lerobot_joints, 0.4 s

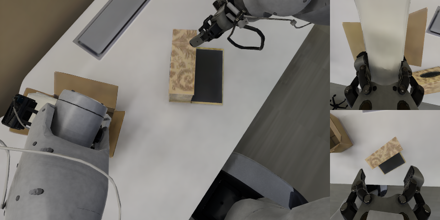R joints -45 -21 67 -118 -22 38 88, 430 -334 289, 44 5 -90, -3 -100 -7, 113. L joints -31 -95 52 -65 -92 45 -12, 584 59 215, 44 13 -89, 27 -96 -1, 73. Camera 335 -21 771, 11 -17 -98, -81 -58 1
{"right_j1.pos": -45.1, "right_j2.pos": -21.2, "right_j3.pos": 66.8, "right_j4.pos": -117.8, "right_j5.pos": -21.7, "right_j6.pos": 37.9, "right_j7.pos": 87.8, "right_grip.pos": 94, "left_j1.pos": -31.0, "left_j2.pos": -94.5, "left_j3.pos": 52.1, "left_j4.pos": -65.3, "left_j5.pos": -92.3, "left_j6.pos": 45.2, "left_j7.pos": -11.9, "left_grip.pos": 60}

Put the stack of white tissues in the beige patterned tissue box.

{"right_j1.pos": 5.9, "right_j2.pos": -19.9, "right_j3.pos": 11.4, "right_j4.pos": -107.2, "right_j5.pos": -5.6, "right_j6.pos": 45.3, "right_j7.pos": 88.0, "right_grip.pos": 93, "left_j1.pos": -41.5, "left_j2.pos": -93.6, "left_j3.pos": 53.3, "left_j4.pos": -77.3, "left_j5.pos": -90.3, "left_j6.pos": 37.7, "left_j7.pos": -14.6, "left_grip.pos": 26}
